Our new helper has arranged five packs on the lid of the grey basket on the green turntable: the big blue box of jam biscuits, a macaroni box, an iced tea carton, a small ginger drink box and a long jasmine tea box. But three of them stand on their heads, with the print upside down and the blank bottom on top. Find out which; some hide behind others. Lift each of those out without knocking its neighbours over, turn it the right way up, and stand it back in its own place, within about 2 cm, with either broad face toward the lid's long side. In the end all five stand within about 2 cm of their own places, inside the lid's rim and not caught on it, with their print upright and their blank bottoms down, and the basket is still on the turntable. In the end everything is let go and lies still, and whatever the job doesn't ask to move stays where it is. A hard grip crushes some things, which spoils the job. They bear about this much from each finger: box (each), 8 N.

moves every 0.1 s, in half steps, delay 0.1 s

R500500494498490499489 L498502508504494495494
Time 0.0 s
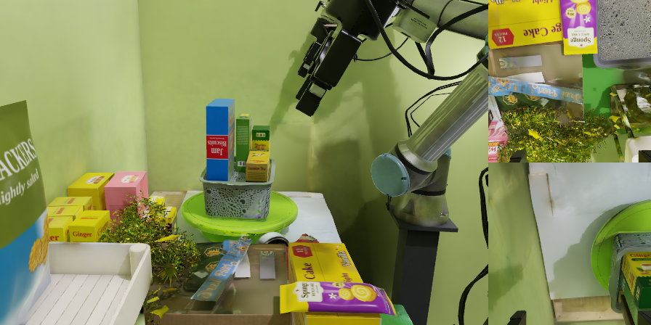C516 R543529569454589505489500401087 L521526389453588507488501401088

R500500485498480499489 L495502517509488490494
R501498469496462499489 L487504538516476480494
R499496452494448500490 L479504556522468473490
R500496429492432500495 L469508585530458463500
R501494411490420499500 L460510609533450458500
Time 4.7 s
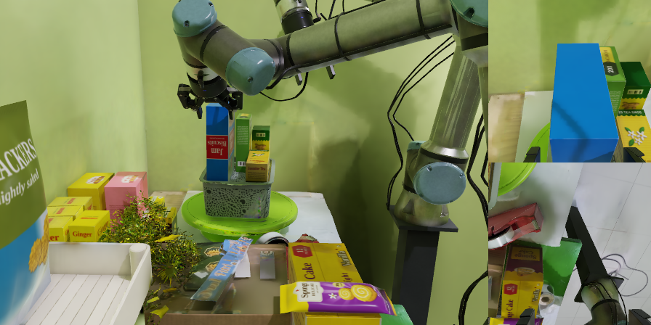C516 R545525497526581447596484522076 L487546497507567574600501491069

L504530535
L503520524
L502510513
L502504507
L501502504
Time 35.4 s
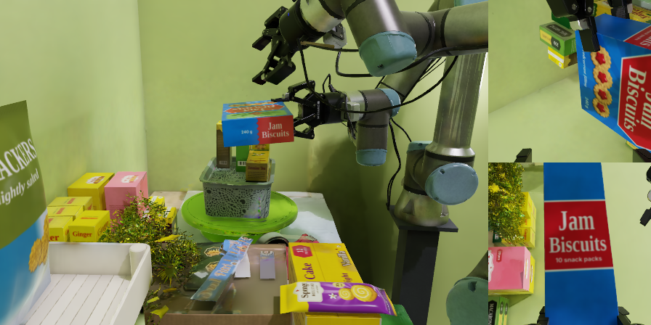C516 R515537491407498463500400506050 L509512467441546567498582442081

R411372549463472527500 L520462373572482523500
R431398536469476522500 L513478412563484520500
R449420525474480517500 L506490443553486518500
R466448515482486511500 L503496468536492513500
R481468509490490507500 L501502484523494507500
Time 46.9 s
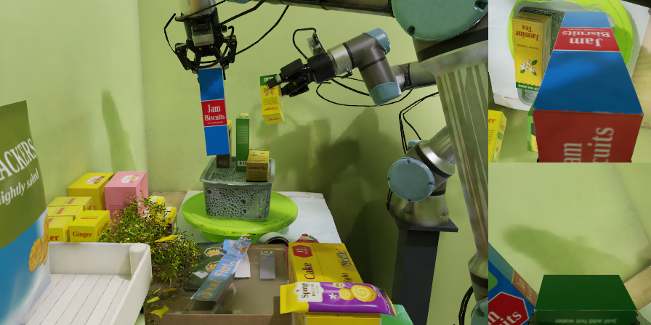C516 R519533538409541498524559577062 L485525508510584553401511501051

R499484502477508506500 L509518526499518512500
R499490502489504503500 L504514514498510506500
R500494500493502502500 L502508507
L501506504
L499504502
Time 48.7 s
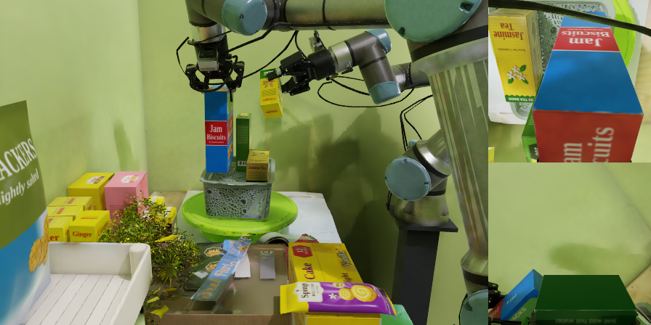C516 R519531538408538497525567570062 L489540516509585553400506508051

L504548501
L502532501
L502520501500498500522
L502510501500498500522
L502506501500498500522
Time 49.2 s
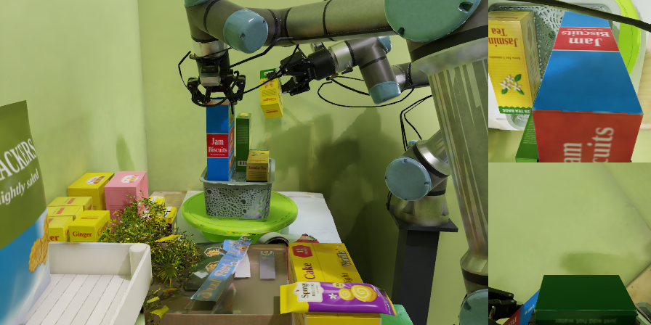C516 R519531538408538497525567570062 L489546516509584553400506508051

L502504499500498500522
L501502498500500500510
hold
hold
hold
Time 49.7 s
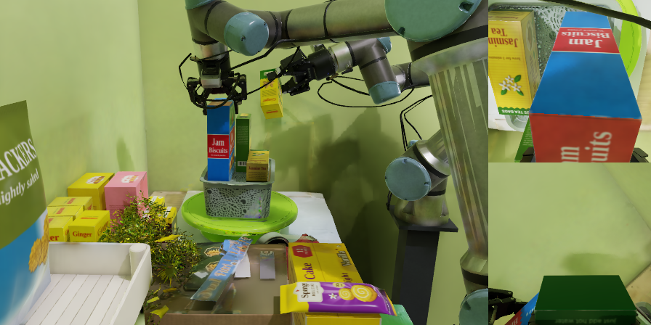C516 R519531538408538497525567570062 L489546516509585553400506507073

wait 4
L498484491
L497470482
R500500500491504504500 L495446467
R501498498484506506500 L494428457
R499496496465512513500 L501410452504490493500
R500496494451516519500 L510396451509480484500
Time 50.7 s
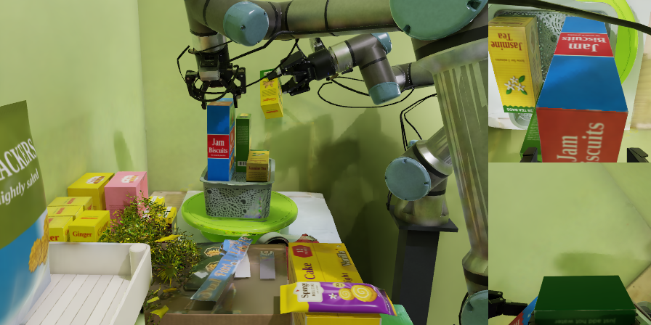C516 R519531538407537497525570566062 L488540512509584553400506507073

R498492491436522525500 L534396468517466472500
R499490489426524531500 L554398485522454461500
R499488489420526537500 L577406506526446453515
R500486487417528541500 L594414519530440448515
R500486487416528544500 L606422529530438446515
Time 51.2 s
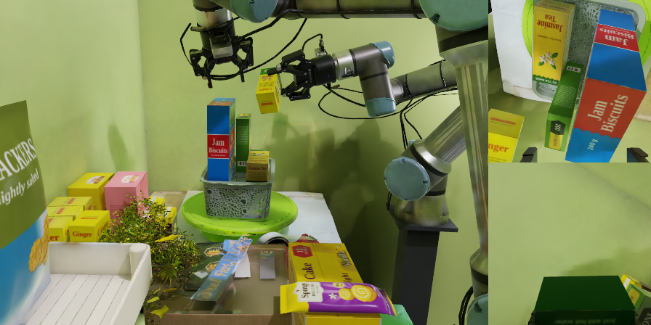C516 R518529537402521498519592535062 L495524509511577563404523488073

R501486490418528547500 L615426535531438444515
R501486490419528549500 L615434535531436444500
R502486492420528552500 L611440534531436442500
R504486493421528556500 L593450525533436443500
R504486495422528559500 L578458517533436443500
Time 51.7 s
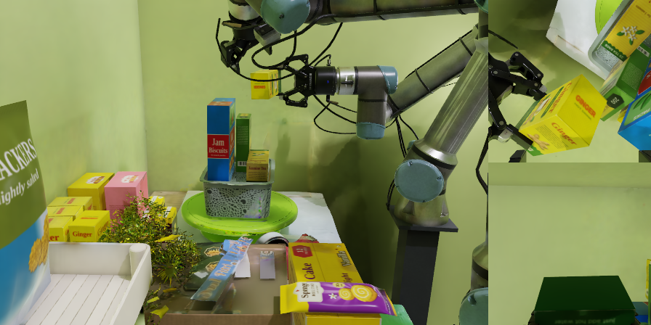C516 R517527536400498510497600493062 L511513514507563578423553464088

R505488497427526558500 L550470500530440446500
R507488498431526559500 L527480487529444450500
R506494500442522550500 L506490479525454457500
R506496500452518544500 L493496475521462464500
R506500502466512530500 L489500480513474477500
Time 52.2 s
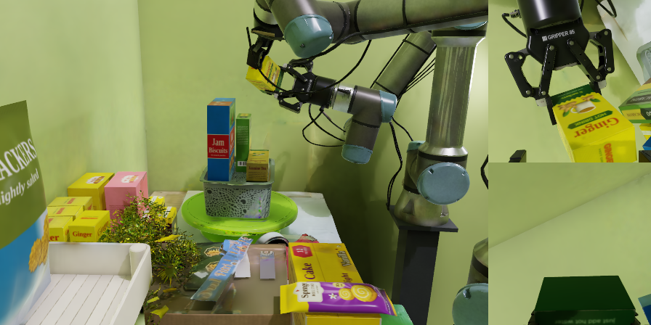C516 R518525535407476527467586462062 L517509514497550587451575456088

R504500501480508519500 L490502485508482486500
R502500501488504511500 L494502492504490493500
R502500501494502505500 L497502495501494496500
hold
hold
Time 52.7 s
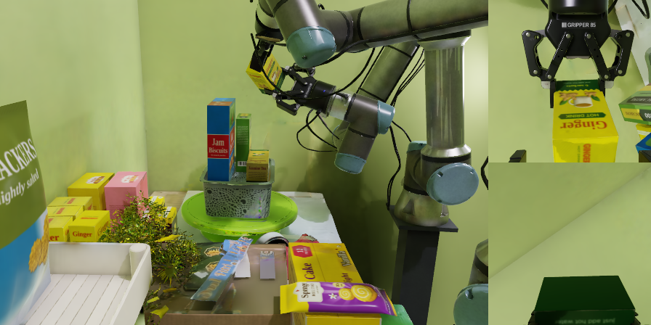C516 R518525536410472532459580456062 L516509512494547588459579455088

hold
hold
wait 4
L499508512505498497500
L497518524509496496500
L494532548507496496500
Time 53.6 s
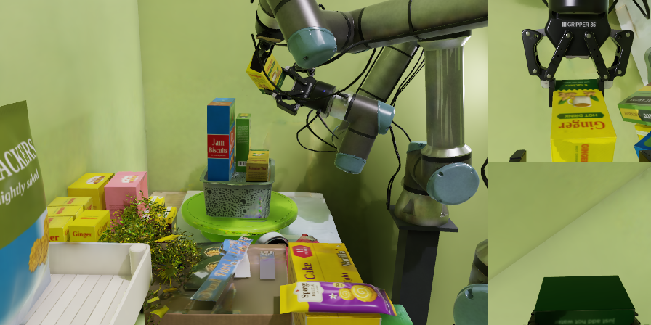C516 R518525536410472533459580455062 L516510512493546588460580455088

L492546571506498495500
L492548577
L492546579
L492536571
L494530563
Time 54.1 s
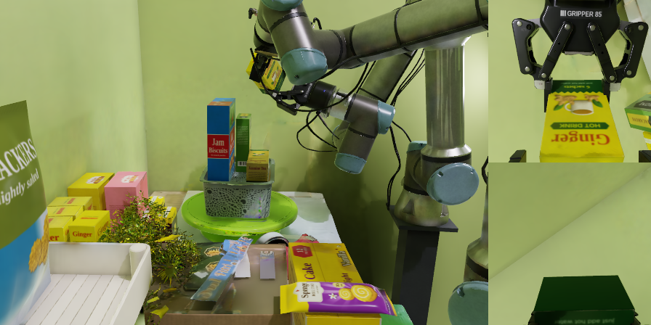C516 R518525536410472532459580456062 L515516522493544589462582457088

L495522546502498501474
L497514530502498501474
L497508518502498501474
L497504510
L498502506500500500486
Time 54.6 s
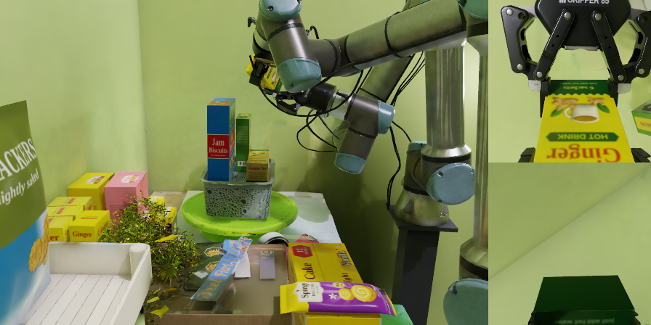C516 R518525536410472533459580456062 L514519528493544590462582457063

L499502504
hold
hold
hold
hold
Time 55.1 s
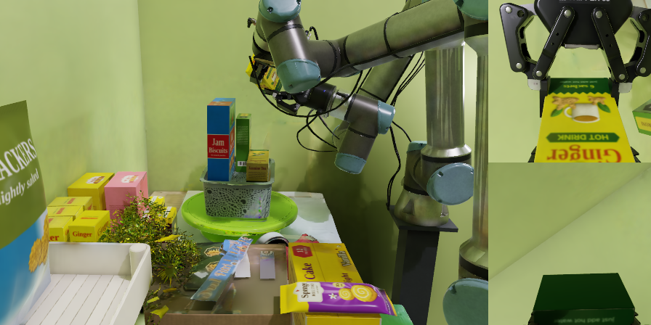C516 R518525536410472533459580456062 L514519528493544590462582457062

hold
hold
R500500500500500500525
R500500500500500500525
R500500500500500500525
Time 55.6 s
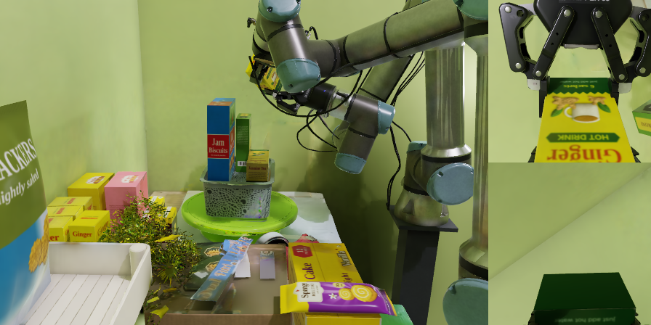C516 R518525536410472533459580456062 L514519528493544590462582457062

R500500500500500500525
R500500500500500500517
hold
hold
hold
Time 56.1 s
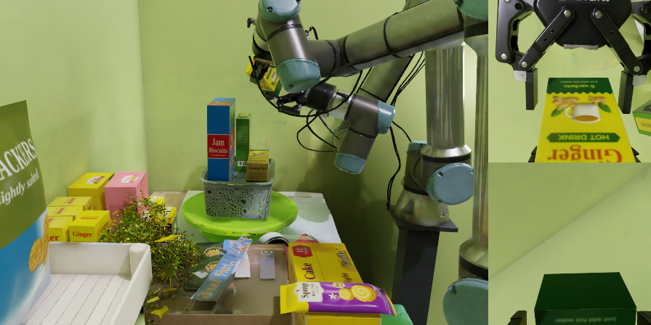C516 R518525536410471533459580456087 L514519528493544590462582457062

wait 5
R519508493
R540514485
R575530472495500496500
R607546462492502493500
R600578473475506480500 L500504500494496505500
R585608487460508467500 L502508501488492507500
R563642506446510455500 L507518504478484512500
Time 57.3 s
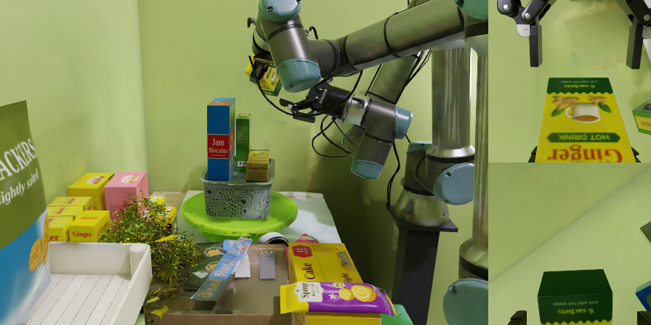C516 R530532531409478535462578451087 L514519528492545589462581456062

R544668519438512449500 L510528507468478518500
R546668522441512452500 L514544515456472523500
R553660520444512455500 L517558520447466526500
R557630512456510464500 L519574526438462526500
R559602505465508471500 L522582531434458527500
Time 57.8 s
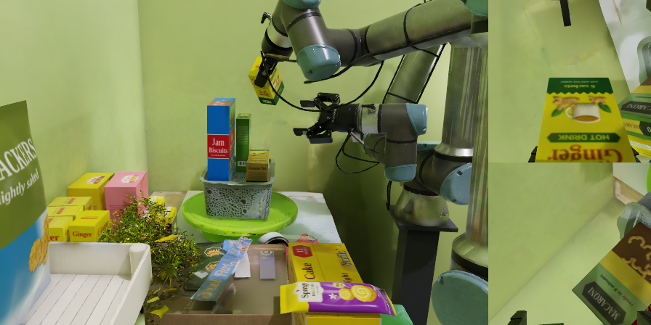C516 R537556534410512542477568430087 L516526530475560576462566435062

R546568501476506481500 L521586535430456525500
R532542499487502488500 L520590539429456523500
R519522499493502494500 L516592538428456519500
R510512501 L514590537427458516500
R506506500 L509580532432460513500
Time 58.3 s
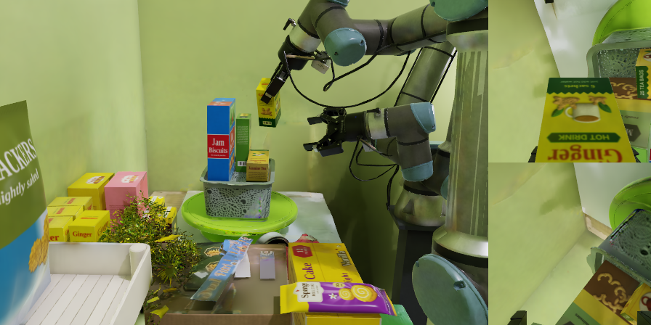C516 R542564534412523542481563424087 L518540536454579541475533409062

R504502501 L507570527436464511500
L503552520448470508500
L500540515457476504500
L499526510470484502500
L500516506481490501500
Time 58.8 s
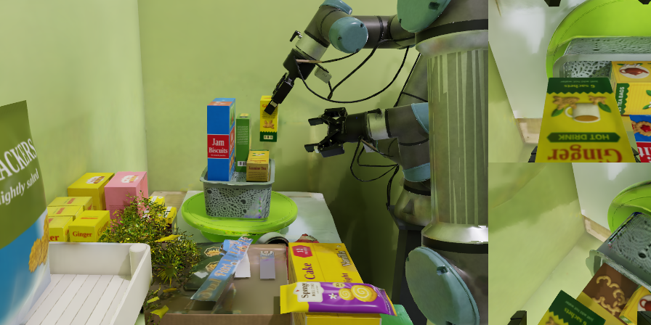C516 R543564534412524542481563424087 L519549539446584509490505401062

L501508504489494501500
L501504502496498501500
hold
hold
hold
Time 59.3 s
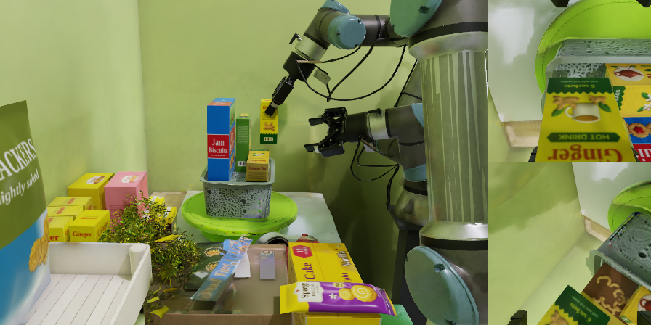C516 R543564534412524542481563424087 L519550539446584504492500400062

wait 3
L492514500
L482528499498502501500
L470556495
L459582490
L464590489
L469594491
L479584492
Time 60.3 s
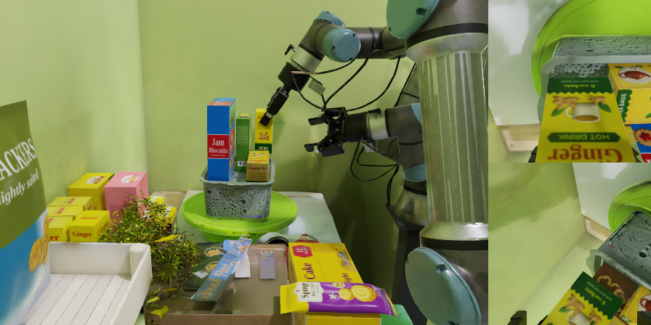C516 R543564534412524542481563424087 L514559539445584504491499400062

L487574494
L493552496
L497534497
L499520498
L499512498
